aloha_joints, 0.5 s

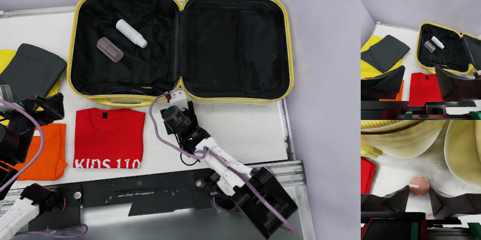R joints 35 74 27 -7 15 20, 244 -169 20, 63 13 -77, 20 -98 0, 56. L joints -29 48 44 -14 -23 -21, 294 207 254, 96 -7 -28, -1 -97 23, 91. Camera 66 -159 885, 20 -2 -98, -10 -100 0
[-0.507, 0.838, 0.770, -0.246, -0.403, -0.370, 1.00, 0.618, 1.292, 0.477, -0.116, 0.265, 0.344, 0.61]

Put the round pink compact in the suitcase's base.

[-0.507, 0.838, 0.770, -0.246, -0.403, -0.370, 1.00, 0.625, 1.222, 0.547, -0.326, 0.265, 0.342, 0.47]
